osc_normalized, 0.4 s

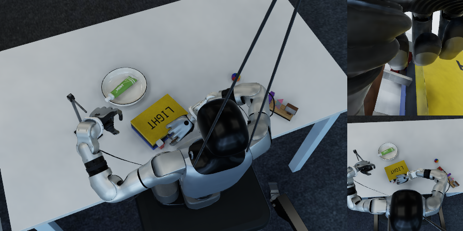R 214 39 32, -4 -7 -100, -44 90 -4, 58, tips -36 59 134, -34 133 130, -32 75 77, -47 78 73, -57 80 60. L 229 244 187, -22 -46 -86, 91 -42 -1, 42, tips 11 70 134, 10 125 131, 14 82 77, 29 84 75, 42 84 66. Camera -418 243 1305, 49 -14 -86, -28 -96 0

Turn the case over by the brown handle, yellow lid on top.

[-0.003, 0.007, 0.000, 0.019, -0.007, 0.018, 0.62, 0.000, 0.000, 0.000, 0.000, 0.000, 0.000, 0.000, 0.000, 0.000, 0.000, 0.000, 0.000, 0.000, 0.000, 0.000, 0.000, 0.000, 0.000, 0.000, 0.000, 0.000, 0.01, 0.000, 0.000, 0.000, 0.000, 0.000, 0.000, 0.000, 0.000, 0.000, 0.000, 0.000, 0.000, 0.000, 0.000, 0.000]
